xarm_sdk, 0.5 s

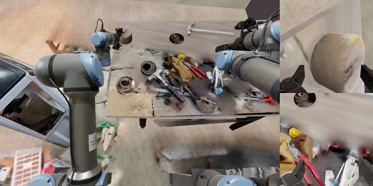R 656 -457 204, 56 11 -82, 16 -99 -2, 88. L 933 138 42, 72 -31 -62, 56 -25 79, 88. Camera 74 -7 778, 48 1 -88, 1 -100 -1
right.set_servo_cartesian([655.6, -457.3, 204.4, -178.7, -34.8, 8.7])
right.set_gripper_position(850)
left.set_servo_cartesian([932.7, 137.6, 41.5, 128.0, 0.0, 66.5])
left.set_gripper_position(849)

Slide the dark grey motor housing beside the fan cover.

right.set_gripper_position(849)
left.set_servo_cartesian([915.6, 141.6, 75.8, 128.2, -0.6, 65.7])
left.set_gripper_position(841)
